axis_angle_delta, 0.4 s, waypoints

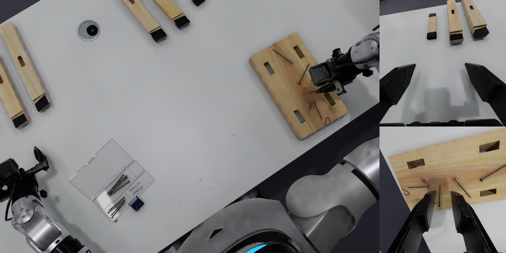R 156 -378 62, 8 26 -96, 94 -33 -1, 25. L 415 278 32, 84 -1 -53, -8 -99 -10, 85. Camera 142 -9 773, 14 -10 -98, -58 -81 0

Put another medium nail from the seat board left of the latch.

right position: -1.7 -2.2 -0.1; rotation: -0.54 0.22 -0.81 2.5; gripper: 2.6
left position: 0.0 0.0 0.0
